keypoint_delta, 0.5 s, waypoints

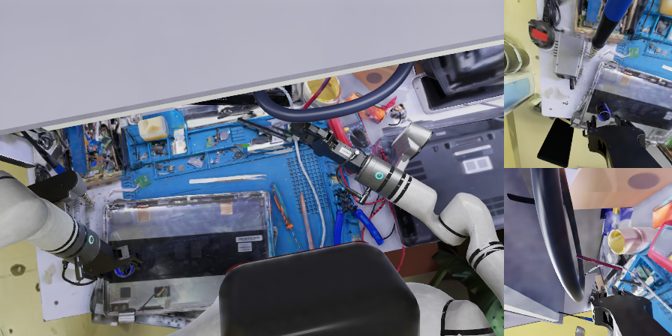R 87 743 193, -84 8 54, 3 99 -10, 24. L -244 779 -65, 15 94 -32, 93 -3 36, 53. Camera 850, 0 99 16, 100 0 0

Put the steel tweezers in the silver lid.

R500500500500496500500505499 L464459500501500497493496492
